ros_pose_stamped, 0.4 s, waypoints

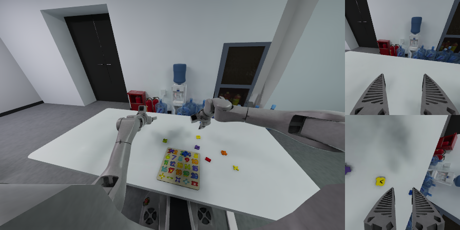R 444 -176 100, 62 1 -79, 77 21 60, 57. L 510 226 124, 89 0 -46, 0 -100 0, 119. Base. Camera -238 26 581, 87 0 -50, 0 -100 -1
right_pose: {position: {x: 0.4444, y: -0.1764, z: 0.0999}, orientation: {x: 0.592, y: 0.737, z: 0.207, w: 0.251}}
right_gripper: {position: 0.0571}
left_pose: {position: {x: 0.5102, y: 0.2263, z: 0.1240}, orientation: {x: 0.854, y: 0.000, z: 0.521, w: 0.002}}
left_gripper: {position: 0.1190}
base: {forward: 0.0000, left: 0.0000, turn_left: 0.000}

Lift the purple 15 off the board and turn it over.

right_pose: {position: {x: 0.4206, y: -0.1689, z: 0.0912}, orientation: {x: 0.397, y: 0.879, z: 0.112, w: 0.240}}
right_gripper: {position: 0.0511}
left_pose: {position: {x: 0.5101, y: 0.2263, z: 0.1240}, orientation: {x: 0.854, y: 0.000, z: 0.521, w: 0.002}}
left_gripper: {position: 0.1188}
base: {forward: -0.0002, left: -0.0001, turn_left: 0.000}
